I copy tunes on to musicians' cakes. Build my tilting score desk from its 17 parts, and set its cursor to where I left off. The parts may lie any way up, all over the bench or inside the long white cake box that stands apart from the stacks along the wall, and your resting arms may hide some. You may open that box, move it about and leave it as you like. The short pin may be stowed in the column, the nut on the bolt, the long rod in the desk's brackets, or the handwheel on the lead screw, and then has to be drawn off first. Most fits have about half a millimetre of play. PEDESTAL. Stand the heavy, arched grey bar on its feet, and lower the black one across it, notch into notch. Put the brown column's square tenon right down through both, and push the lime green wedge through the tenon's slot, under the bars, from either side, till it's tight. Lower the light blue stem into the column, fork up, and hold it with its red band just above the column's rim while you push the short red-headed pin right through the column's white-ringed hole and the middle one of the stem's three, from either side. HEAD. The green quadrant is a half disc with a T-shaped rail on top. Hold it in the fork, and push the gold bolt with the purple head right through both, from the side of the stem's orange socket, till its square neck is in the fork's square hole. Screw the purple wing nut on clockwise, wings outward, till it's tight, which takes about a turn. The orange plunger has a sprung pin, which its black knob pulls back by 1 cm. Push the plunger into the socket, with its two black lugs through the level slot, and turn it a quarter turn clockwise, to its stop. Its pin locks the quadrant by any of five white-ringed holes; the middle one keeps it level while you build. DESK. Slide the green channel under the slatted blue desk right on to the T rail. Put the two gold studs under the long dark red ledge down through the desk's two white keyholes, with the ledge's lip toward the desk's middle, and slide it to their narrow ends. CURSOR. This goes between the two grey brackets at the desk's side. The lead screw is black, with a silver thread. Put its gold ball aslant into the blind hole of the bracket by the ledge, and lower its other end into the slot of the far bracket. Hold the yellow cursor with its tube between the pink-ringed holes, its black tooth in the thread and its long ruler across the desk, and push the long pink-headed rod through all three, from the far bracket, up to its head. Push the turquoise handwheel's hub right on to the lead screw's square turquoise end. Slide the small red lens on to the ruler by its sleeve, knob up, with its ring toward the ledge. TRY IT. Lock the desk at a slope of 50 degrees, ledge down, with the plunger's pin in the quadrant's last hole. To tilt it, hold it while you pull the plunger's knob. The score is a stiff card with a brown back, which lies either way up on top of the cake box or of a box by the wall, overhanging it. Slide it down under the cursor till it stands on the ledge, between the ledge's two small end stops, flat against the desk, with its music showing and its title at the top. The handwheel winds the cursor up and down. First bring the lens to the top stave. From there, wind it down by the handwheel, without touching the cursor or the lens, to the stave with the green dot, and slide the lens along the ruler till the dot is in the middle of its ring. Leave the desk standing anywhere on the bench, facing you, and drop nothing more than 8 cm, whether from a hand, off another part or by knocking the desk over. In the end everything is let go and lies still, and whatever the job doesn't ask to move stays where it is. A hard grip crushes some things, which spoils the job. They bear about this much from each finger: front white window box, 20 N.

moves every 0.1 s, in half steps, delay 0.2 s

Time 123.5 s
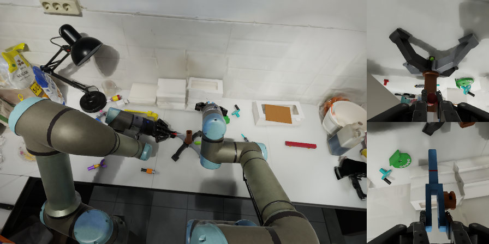C556 R526689400504557582401493509029 L494731388587550501495507600014

R440494455512482491490
R475496479506492496490
R494498494
hold
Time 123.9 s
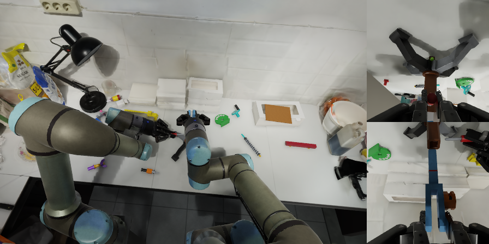C556 R512688390496550586400500495029 L494731388587550501495507600014

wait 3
R500502500
R500504500
R500506500
R500506500
